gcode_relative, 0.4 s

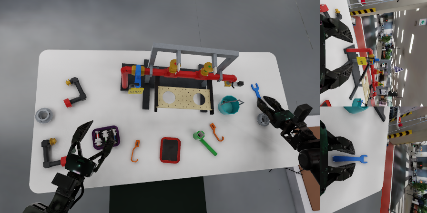R 540 -470 22, 85 15 -51, 17 -98 0, 28. L 419 268 180, 90 -43 -10, -44 -90 -1, 65. Camera 306 191 850, 24 -17 -95, -7 -98 16

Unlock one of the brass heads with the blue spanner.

T1 G91 G1 X15.3 Y3.4 Z-8.6 A0.0 B0.0 C0.0 S29.2
T2 G91 G1 X0.0 Y0.0 Z0.0 A0.0 B0.0 C0.0 S65.3
